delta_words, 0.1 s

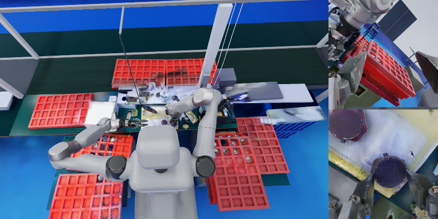R 58 1376 583, 0 100 0, 70 0 71, 45. L -146 1123 484, 100 0 4, 3 -70 -71, 66. Camera 1544, -2 89 46, 100 2 0

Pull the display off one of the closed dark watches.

R right 0 open 13 L right 0 close 1
